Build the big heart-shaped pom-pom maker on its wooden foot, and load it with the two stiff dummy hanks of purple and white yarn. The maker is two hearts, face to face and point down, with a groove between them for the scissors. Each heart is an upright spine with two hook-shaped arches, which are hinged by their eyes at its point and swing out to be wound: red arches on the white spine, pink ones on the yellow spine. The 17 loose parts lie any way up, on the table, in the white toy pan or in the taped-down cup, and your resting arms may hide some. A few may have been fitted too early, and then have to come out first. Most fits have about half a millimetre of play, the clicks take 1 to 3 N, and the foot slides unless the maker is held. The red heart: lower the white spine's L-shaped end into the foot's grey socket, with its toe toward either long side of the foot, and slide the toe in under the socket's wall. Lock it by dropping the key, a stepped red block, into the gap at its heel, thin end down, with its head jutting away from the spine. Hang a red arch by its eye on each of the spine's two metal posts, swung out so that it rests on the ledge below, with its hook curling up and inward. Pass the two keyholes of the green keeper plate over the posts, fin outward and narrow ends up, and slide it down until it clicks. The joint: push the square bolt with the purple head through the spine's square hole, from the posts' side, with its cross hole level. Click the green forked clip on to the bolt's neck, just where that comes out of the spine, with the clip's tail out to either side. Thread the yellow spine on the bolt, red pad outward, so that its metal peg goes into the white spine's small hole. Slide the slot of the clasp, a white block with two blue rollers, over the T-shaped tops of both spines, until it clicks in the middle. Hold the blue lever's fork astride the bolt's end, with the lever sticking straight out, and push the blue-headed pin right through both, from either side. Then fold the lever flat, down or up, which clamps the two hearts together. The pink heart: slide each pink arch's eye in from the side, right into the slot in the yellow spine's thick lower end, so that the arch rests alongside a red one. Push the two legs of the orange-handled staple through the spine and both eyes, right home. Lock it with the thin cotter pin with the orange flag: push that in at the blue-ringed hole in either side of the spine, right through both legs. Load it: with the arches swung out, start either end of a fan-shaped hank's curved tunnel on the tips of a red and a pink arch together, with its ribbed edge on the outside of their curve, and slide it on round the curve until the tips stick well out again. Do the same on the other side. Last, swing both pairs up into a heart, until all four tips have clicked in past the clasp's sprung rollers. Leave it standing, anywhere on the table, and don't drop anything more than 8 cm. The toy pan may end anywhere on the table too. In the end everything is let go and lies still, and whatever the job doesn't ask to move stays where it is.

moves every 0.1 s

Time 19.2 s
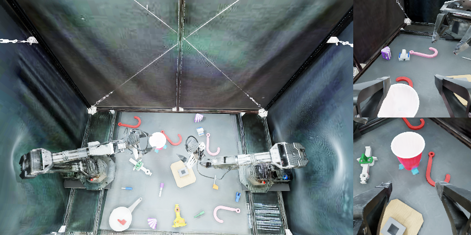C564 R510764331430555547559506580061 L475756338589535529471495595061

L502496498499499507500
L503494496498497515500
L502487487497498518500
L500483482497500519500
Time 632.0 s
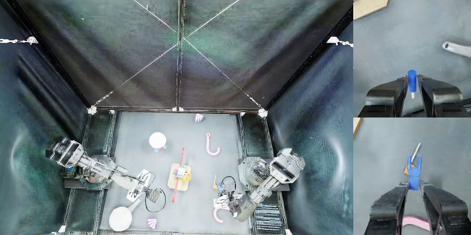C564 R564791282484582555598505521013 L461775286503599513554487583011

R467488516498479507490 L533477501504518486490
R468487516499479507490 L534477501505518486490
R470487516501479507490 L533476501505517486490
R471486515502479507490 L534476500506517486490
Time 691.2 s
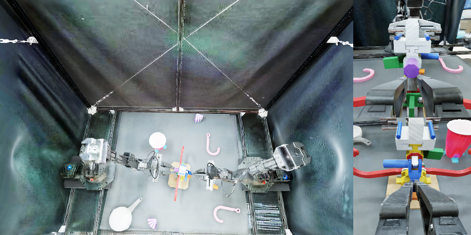C564 R525780301408535514516500599000 L505778304599505486514500599011

R496512503 L502495500
R494510502 L501495500
R491508502 L501495500
R490507502 L502495500
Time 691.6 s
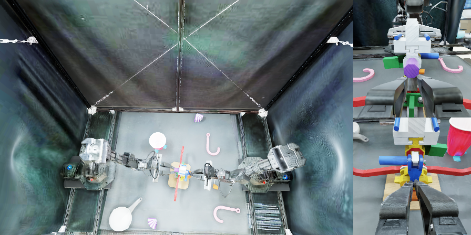C564 R522783301408536514515500599000 L505778304599505486514500599011

R490504502 L502495500
R491503502 L502495500
R494502501 L502495500
R493500501 L501496500
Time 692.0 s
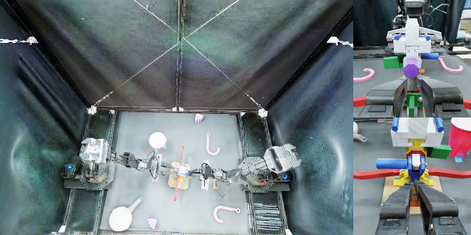C564 R519784302408537514515499599000 L505778304599505486514500599011

R492499502 L502494500
R490498502 L502495500
R492498502 L502494500
R494497503 L502493499
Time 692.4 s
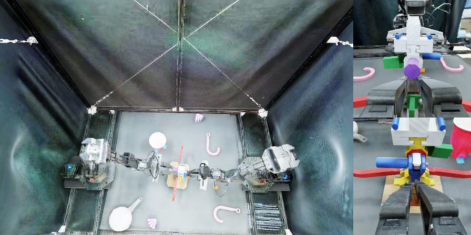C564 R517785301408537514515499599000 L505779304599505487513500599009

R497497503 L502493500
R498497502 L502494500
R498497502 L502493500
R498497503 L502493499
R497497502 L502493500
R498497503 L502493499
R498497502 L502494500
R498497502 L502493500
R498497503 L502494500
R498497503 L502493500
R498497503 L502493499
R498497502 L502493499
R498497503 L502493500
R498497502 L502494500
R498497502 L502494500
R505495501 L502493500
R510493500 L502494500
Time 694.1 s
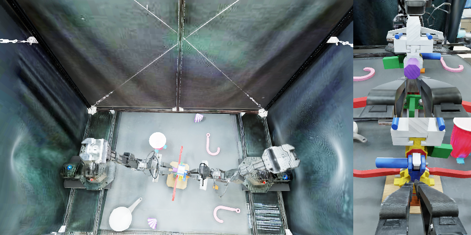C564 R518784302408537514516500599000 L505779304599505487513500599009

R513492499 L502493500
R512495497 L502492500
R512498496 L502493499
R511498496501498499500 L502493500
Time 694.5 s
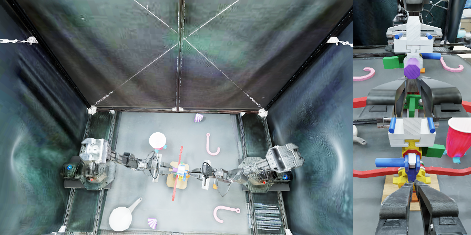C564 R520782302408536515517500599000 L505779304599505487513500599009

R512499495 L502493500
R512498495 L502493500
R513499495 L502494499
R512499496 L502493500
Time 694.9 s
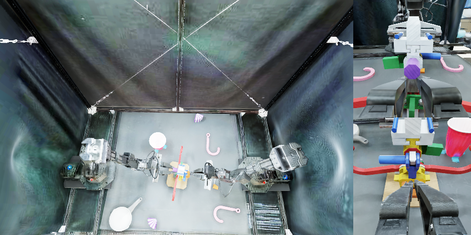C564 R523781301408536515516500599000 L505779304599505487513500599009

R509500497 L502493499
R506501497 L502493500
R506503497 L502493500
R505502497 L502493500
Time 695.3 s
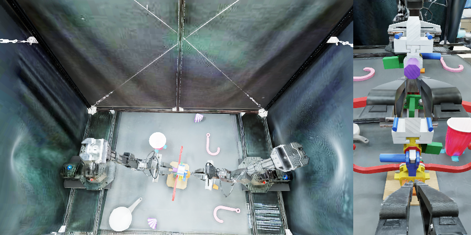C564 R524781301408536515516500599000 L505779304599505487513500599009

R504501497 L502493500
R504501497 L502493500
R504502497 L502493500
R504502497 L502493500
R504501497 L502494500
R504501498 L502493500
R504502497 L502493500
R504502497 L502493500
R504502497 L502494499
R504502498 L502494500
R504502498 L502494500500500498535
R504501497 L502493500500500498535
R504501498 L502494500500500498522
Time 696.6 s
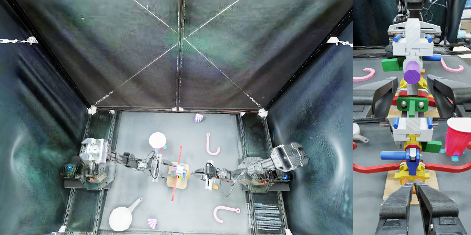C564 R524781301408536515516500599000 L505779304599505487513500599041

R504502497 L502494500
R504502498 L502494500
R504502498 L502494499
R504502498 L502494499
R504502497 L502494499
R504502498 L502494499
R503501497 L501495499
R503501497 L501495499
R503501497 L502494498
R503501498 L502494499
R503501498 L502494499
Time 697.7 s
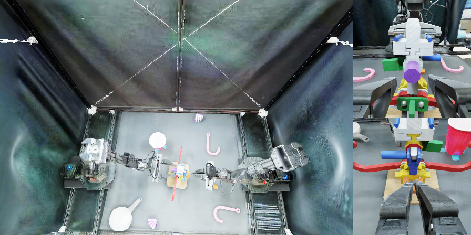C564 R525781301408537514515500599000 L505779304599505487513500599043

R502500499 L502494499
L502494499
L502495499
L502494499
L501495499
L501495499
L501495499
L501495499
L501495499
L501495498
L501495499
L501495499
L502494499
L501495499
L499492500501502499500
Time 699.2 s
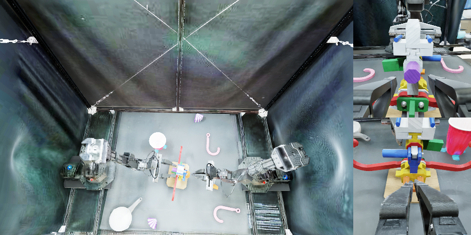C564 R525782300408537514515500599000 L505778304599505486514499599043

L497489501
L495486503500503498500
L493488506
L495492506
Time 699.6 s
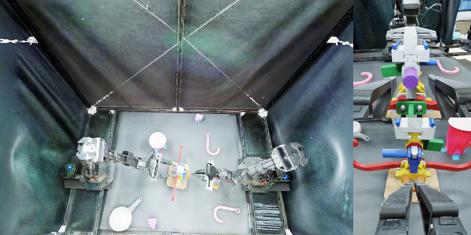C564 R525782301408537514515500599000 L504775303598503483517499598043

L497494504
L498496502
L498497503
L499497503
L499497504
L499497504
L498497503
L498497504
L499498503
L499497504
L499497504
L499497504
L499498504
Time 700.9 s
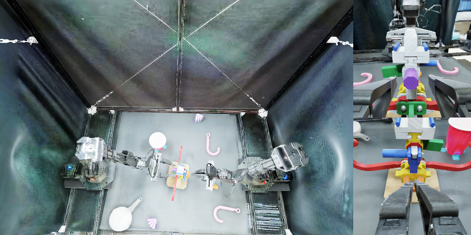C564 R525782301408537514515500599000 L504775303598503482518499598043

L498498503500500500466
L499498504500500500466
L499497504499499500479
L499497503499499500491
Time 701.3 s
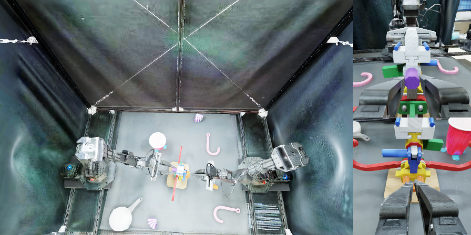C564 R525782301408537514515500599000 L504775304598504482518499598019

L499497502500500500491
L499497502500500500491
L499497502
L499496503
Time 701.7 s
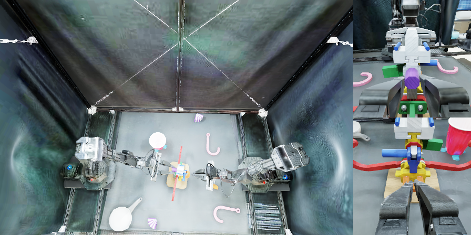C564 R525782301408537514515500599000 L504775304598504481519499598019

L499497503
L499497503
L499497503
L499498503
L499496503
L499497503
L499498503
L499497503
L499497503
L499497503
L499497503
L499498503
L499500503
L499499503
L499499503
L499499503
L499499503
L499500503
L499499503
L499500503
L499500503
L499499503
L499499503
L499499503
L499499502
L499499503
R502496502502502504540 L499499503
R503490504503504508540 L499499503
R505501502502502507540 L499500503
R504512500501500504530 L499500503
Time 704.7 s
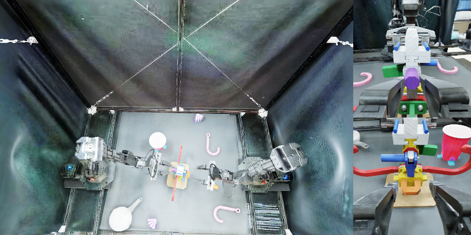C564 R526779301406529517518499598043 L504775304598504481519499598019

R503517499500500502517 L499500503
R503515499500500501506 L499499503
R503512497 L499499503
R503511498500499501500 L499499503
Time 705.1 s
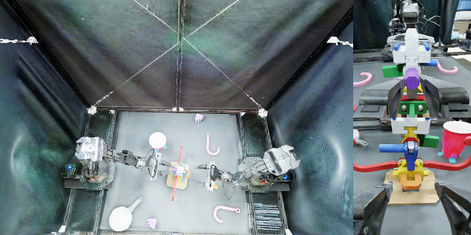C564 R526784301405527517518499598060 L504775304598504481519499598019

R503511498 L499500503
R503512499 L499499503
R503511498500499500500 L499499503
R502508499 L499499503
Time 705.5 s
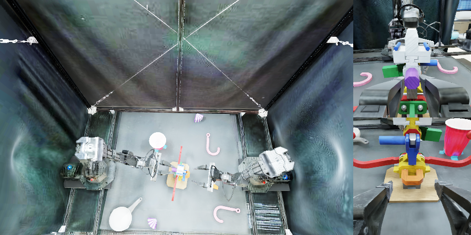C564 R527787300405525516517499599060 L504775304598504481519499598019

R502504499 L500499503
R502503500 L499500502
R503504501 L499499502
R502503500 L500499502
R502503501 L500499502
R502503500 L499499503
R502503500 L499499503
R502504500 L499499502
R502503500 L499499502
R502503501 L500499502
R502502500 L499499502
R502502500 L500499502
R502503501 L500500502
R495506502500500501500 L499499502
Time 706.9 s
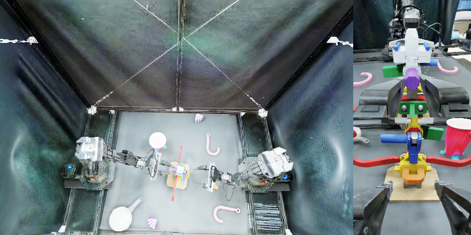C564 R527788300405525516516499599060 L504775304598504482519499598019

R490509502500500502500 L499500502
R487507503 L500499502
R488505505
R488503504 L499499502
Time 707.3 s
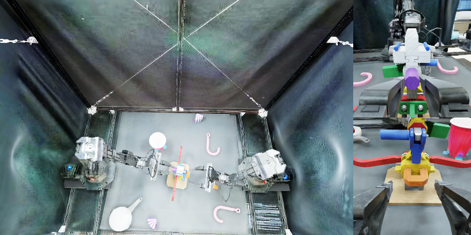C564 R523790300404524515515498599060 L504775304598504482519499598019

R489504504 L499499502
R490503505 L500499502
R490503504 L499499502
R490503505 L499500502
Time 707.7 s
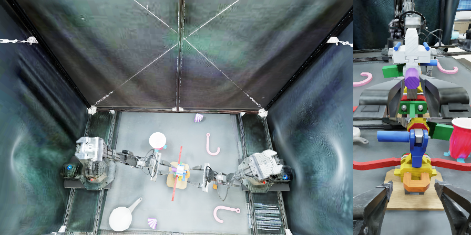C564 R520791300404523515515498599060 L504775304598504482519499598019

R492502504 L500499502
R495501504 L499500502
R497501503 L499499502
R498502503 L499499502
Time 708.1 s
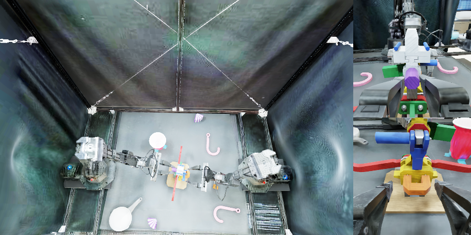C564 R518791301404524515515499599060 L504775304598504481519499598019

R499501503 L499499502
R499500503 L500499502
R498499503 L500499502
R499500503 L499499502
R499500503 L499499502
R499500503 L500499502
R499501503 L500499502
R499500503 L500499503
R499500503 L499500502
R499500503 L500499502
R498499503 L500499502
R499500503 L499499502
R499500503 L499499502
R499500503 L499499502
R498499503 L499499502
R499500503 L499499502
R499500503 L499500502
R499501503 L499500502
R499500503 L500499502
R499500504 L500499502
R499500503 L500499502
R498499503 L500499502
R499500503 L499500502
R499500503 L499499502
R498499503 L499499502
R499500503 L500499502
R499500503 L499499502
R498499503 L499500502
R499500503 L500499502
R499500503 L500499502
R499500503 L499500502
R499499502 L500499502
R499500503 L499500502
R499500502 L499500502
R499500503 L499500502
R499499503 L499500502
R500500502 L500500502
R500500502 L500499502
R500501502 L499499502
R499500502 L499500502
L500499502
R500500502 L500499502
R500500502 L499500502
L499500502
R500500502 L500499502
L499500502
L500499502
L500499502
L499499502
L500499502
L500499502
L499500503
L499500502
L500499502
L499500502
L499500502
L500499502
R499500500500500501460 L500499502
R499500500500500501460 L500499502
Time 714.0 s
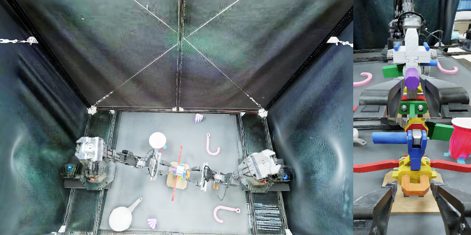C564 R518791302404523516516499599043 L504775304598504481519499598019

R500500500500500500460 L499500502
R500500499500500500462 L500499502
R500500499500500500462 L500499503
R500500499500500500462 L499500502
R500500499 L499500502
R499500498 L500499502
R499500498 L499500502
L500499502
L500499502
L500499502
L500499502
L499500502
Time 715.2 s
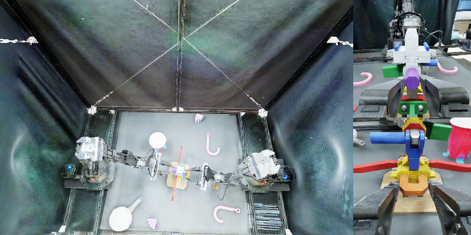C564 R518791302404523517517500599039 L504775304598504481519499598019

L499499502
hold
L500499502
L500500502
hold
R502500499
R505501498 L500498501
R506500499 L500500502
R508500499 L500500502
R510501498 L500499502
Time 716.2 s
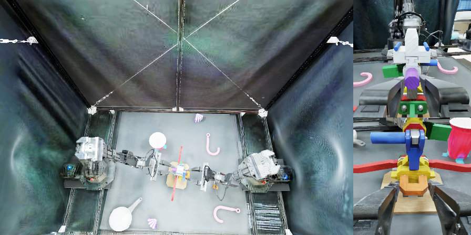C564 R518791302404522517517500598039 L504775304598504481519499598019

R510500498 L500499502
R511500498 L500499502
R512501497 L500499502
R509501498
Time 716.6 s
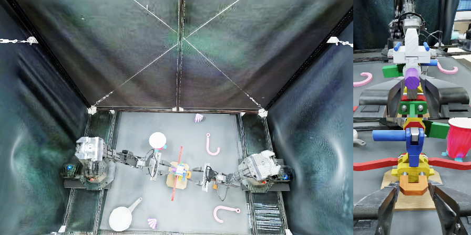C564 R520791301404522517517499598039 L504775304598504481519499598019

R507501498
R506500499 L500499502
R506501499
R506501499
R506501499
R505501499
R505501498
R505501499
R505501499
R505501498
R505501498
R505501499
R505500499500498499490
R505500499500496498490
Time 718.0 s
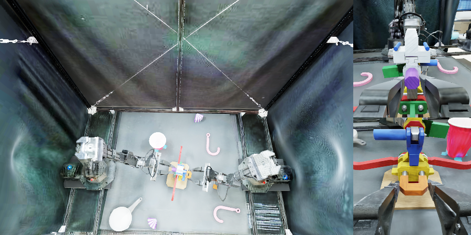C564 R521791301404522517517499598039 L503775304598504481519499598019

R506501499499497498490
R507501499
R507500498
R507501499
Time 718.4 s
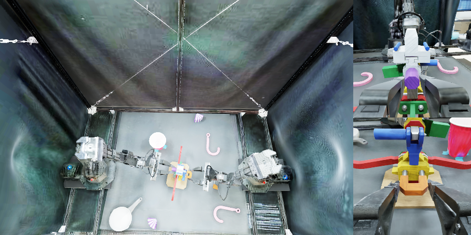C564 R521791301404523515516500599039 L503775304598504482518499598019

R506500498
R505501498
R505501498
R505501498
R505501498
R506501498
R504500498
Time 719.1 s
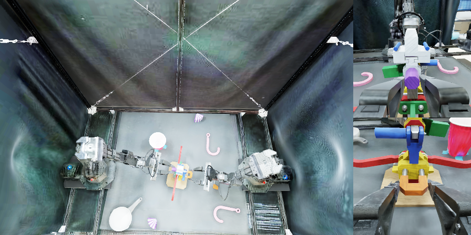C564 R522791301404523515515500599039 L503775304598504482518499598019

R502500499
R502501499
R502501499
R502501499
R502501499
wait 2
R502501499
R502501499
R501501499
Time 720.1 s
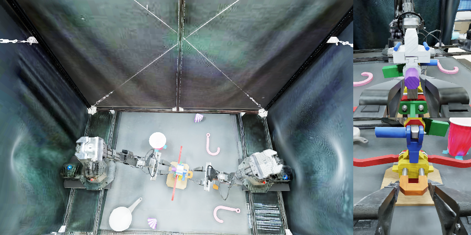C564 R522791301404524515515500599039 L503775304598504482518499598019

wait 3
R500500500
hold
R499500501500500500518
R500500500500500500518
R500500501501500500516
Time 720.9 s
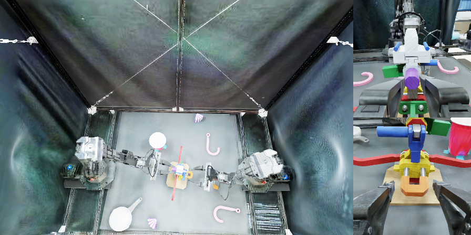C564 R522791301404524514514500599055 L503775304598504482518499598019

R499499502
R499499503
R499499503
R500500503
R500500503
R499500503
R500500503
R500500503
R499500503
R499499503
R500500503
R500500503
R499499503
R499499503
R499499502
R499499503
R500499503
R500500503
R500500503
R499499503 L500498502
R500500503 L499498502
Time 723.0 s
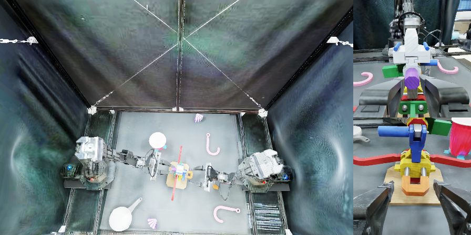C564 R522791301404524514514500599056 L503775304598504482518499598019

R500500503 L500498503500500500517
R500500503 L499498502500500500517
R500500503 L499499501500500500512
R499499503
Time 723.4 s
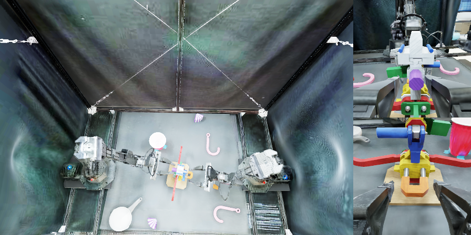C564 R522791301404524514514500599056 L503774305598503482518499598035

R500500503
R500500503 L500502499
R500500503
hold
R499500503
R499500502 L500502499
R500500503
R500501503
R500501502
R500500503
R500501503
R500501503
R500501503
R501501502
R500500502
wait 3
R514497500
R529494497
R524493495
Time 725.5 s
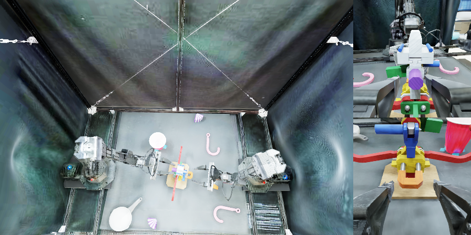C564 R528790301404524515515499599056 L503774305598504482518499598035

R518494498500502497480
R516498505500506492480
R514502496496505487488
R512507486491503484500
